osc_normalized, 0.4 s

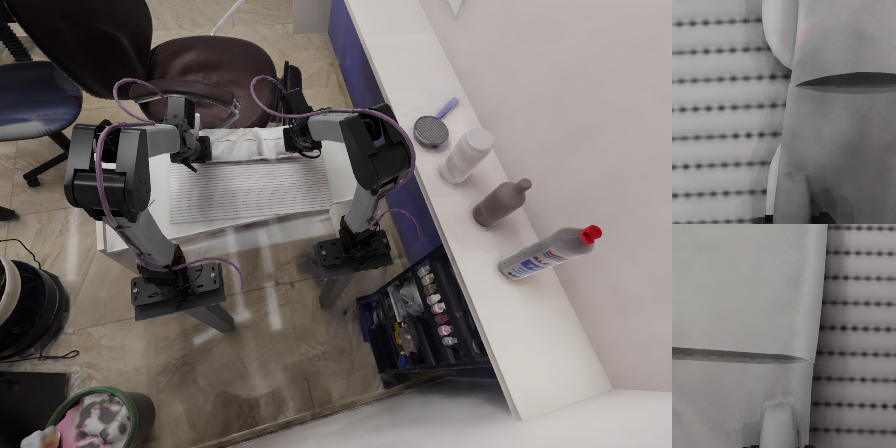R 344 -148 52, 46 -2 -89, -6 -100 0, 9. L 362 144 37, 44 -6 -90, -9 -100 2, 9. Camera -253 6 881, 35 -22 -91, -25 -96 13

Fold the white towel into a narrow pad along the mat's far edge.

[0.000, 0.001, -0.006, 0.000, 0.000, 0.000, 1.00, 0.003, -0.001, -0.001, -0.001, -0.001, -0.001, 1.00]
